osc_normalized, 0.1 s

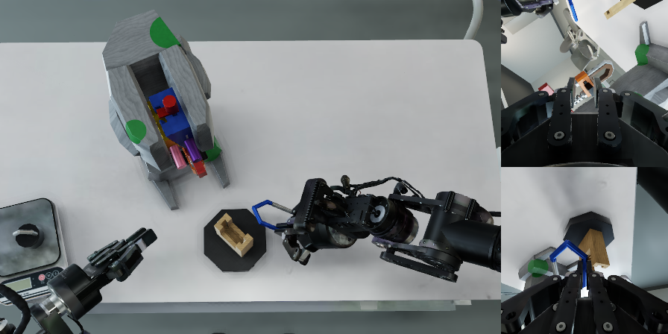R 315 -38 162, 8 54 -84, -96 27 8, 7. L 283 198 253, 68 -67 -30, 20 55 -81, 26. Camera 141 18 1183, 28 1 -96, 2 -100 0

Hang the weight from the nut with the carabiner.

[-0.006, 0.154, 0.046, 0.054, 0.001, -0.008, 1.00, -0.043, -0.010, -0.029, -0.045, 0.088, 0.034, 0.44]
